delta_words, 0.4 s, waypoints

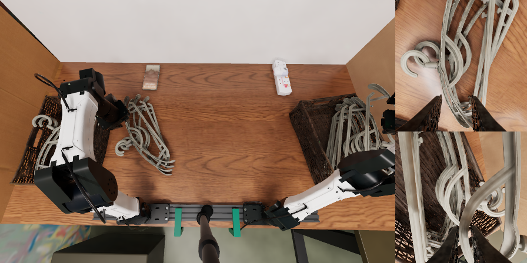R 647 558 211, 32 95 -2, 90 -31 -29, 10. L -286 619 273, 9 99 9, 81 -12 58, 31. Camera 791, -1 93 36, 100 1 0

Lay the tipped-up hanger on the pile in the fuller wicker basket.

R right 0 tipaway 0 close 10 L right 2 down 8 near 3 tipnear 1 tipright 1 open 1
